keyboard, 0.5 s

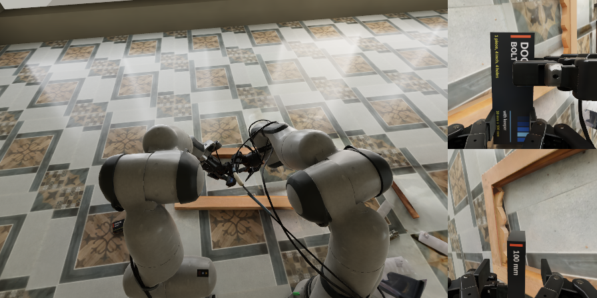R 31 935 646, -70 70 12, 69 71 -12, 68. L 11 940 588, 70 71 -13, 69 -71 -12, 44. Camera 1091, -2 77 63, 100 2 0

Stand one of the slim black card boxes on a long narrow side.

R> w1 x44 L> x10
